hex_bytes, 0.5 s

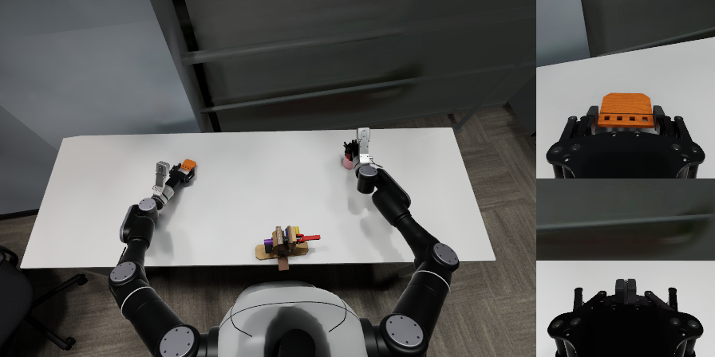R 327 1044 655, 5 45 89, 100 -5 -3, 3. L -375 1124 585, 33 35 88, 94 0 -35, 55. Camera 1159, -2 90 43, 100 2 0

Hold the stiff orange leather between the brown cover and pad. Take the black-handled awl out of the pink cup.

B8D7D758286F6E6753FFFA9D92B68C6CA947C2DC5B
